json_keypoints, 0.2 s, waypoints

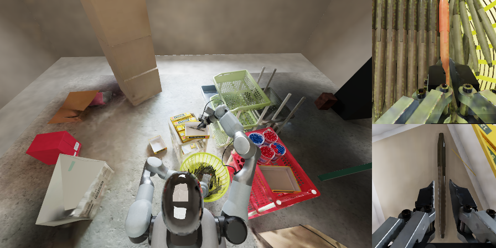R 700 -99 591, 18 53 -83, 95 -32 0, 17. L 325 -180 317, 40 -27 -87, -40 -91 10, 8. Camera -51 -17 1556, 63 2 -77, 0 -100 -2
{"right": {"points": [679.1, -162.2, 690.4, 682.9, -93.1, 590.6, 718.0, -105.0, 590.6]}, "left": {"points": [276.4, -147.5, 422.0, 319.3, -192.6, 318.5, 330.4, -167.0, 315.7]}}

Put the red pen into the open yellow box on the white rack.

{"right": {"points": [679.8, -163.1, 692.2, 681.6, -93.2, 592.4, 721.2, -106.7, 592.5]}, "left": {"points": [276.4, -147.6, 422.1, 321.0, -188.9, 318.1, 328.9, -170.6, 316.2]}}
